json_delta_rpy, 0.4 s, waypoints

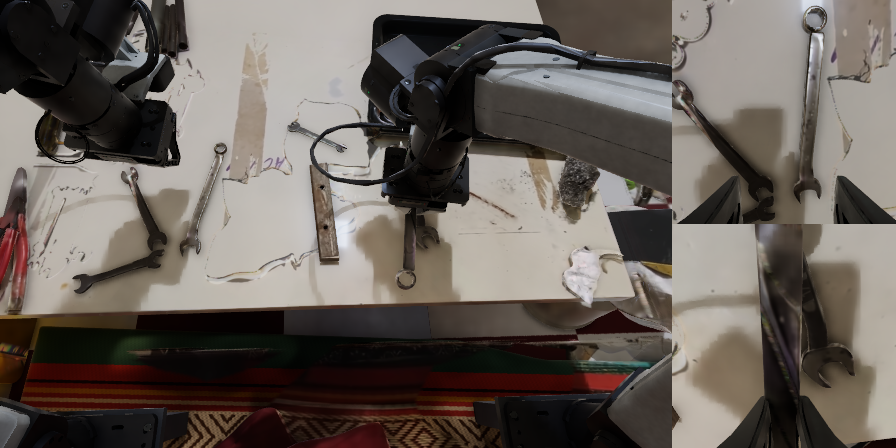R 290 -119 75, 0 -1 -100, -16 -99 1, 15. L 343 224 133, 20 -3 -98, -15 -99 0, 47. Camera 59 2 557, 39 -2 -92, -3 -100 1

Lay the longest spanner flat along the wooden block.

{"right": {"position": {"x": 18.9, "y": 116.4, "z": 8.1}, "rotation": {"roll": 1.6, "pitch": -1.6, "yaw": 7.5}, "grip": 0.00}, "left": {"position": {"x": 12.6, "y": -25.1, "z": -81.8}, "rotation": {"roll": 0.9, "pitch": 7.7, "yaw": -3.3}, "grip": 0.43}}
